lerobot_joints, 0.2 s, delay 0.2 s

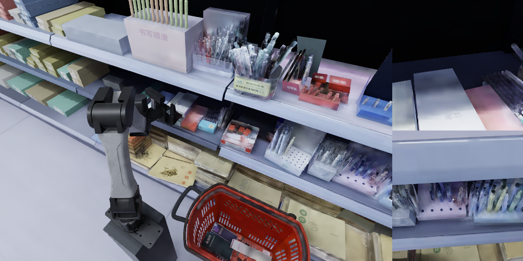R joints 0 72 72 -40 1 0, 341 -313 811, 76 -3 -65, -2 -100 2, 73. L joints 33 115 47 53 44 10, 451 465 637, 96 -20 -18, -20 -98 0, 74. Camera -102 -9 1287, 57 37 -73, 53 -85 -1
{"right_j1.pos": -0.5, "right_j2.pos": 72.0, "right_j3.pos": 71.5, "right_j4.pos": -39.9, "right_j5.pos": 1.0, "right_j6.pos": -0.4, "right_grip.pos": 99, "left_j1.pos": 33.3, "left_j2.pos": 115.1, "left_j3.pos": 47.4, "left_j4.pos": 53.2, "left_j5.pos": 43.7, "left_j6.pos": 10.2, "left_grip.pos": 100}

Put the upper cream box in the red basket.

{"right_j1.pos": -0.5, "right_j2.pos": 72.0, "right_j3.pos": 71.5, "right_j4.pos": -39.9, "right_j5.pos": 1.0, "right_j6.pos": -0.4, "right_grip.pos": 99, "left_j1.pos": 30.9, "left_j2.pos": 114.4, "left_j3.pos": 45.8, "left_j4.pos": 55.0, "left_j5.pos": 39.7, "left_j6.pos": 9.0, "left_grip.pos": 100}
